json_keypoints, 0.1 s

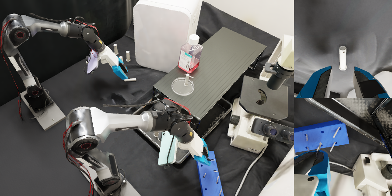R 292 -477 96, 36 -34 -87, 82 55 13, 2. L 396 100 52, 39 -30 -87, 67 74 4, 32. Camera -108 -562 904, 44 44 -79, 71 -71 0
{"right": {"points": [248.6, -437.0, 200.7, 283.2, -483.4, 94.9, 301.0, -471.4, 97.8]}, "left": {"points": [349.0, 136.0, 156.8, 412.8, 119.7, 53.2, 378.3, 81.1, 51.0]}}

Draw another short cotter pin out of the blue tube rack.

{"right": {"points": [248.7, -437.0, 200.6, 284.0, -482.8, 95.0, 300.4, -471.7, 97.6]}, "left": {"points": [348.9, 135.8, 156.6, 413.3, 120.0, 53.1, 378.2, 80.6, 50.8]}}
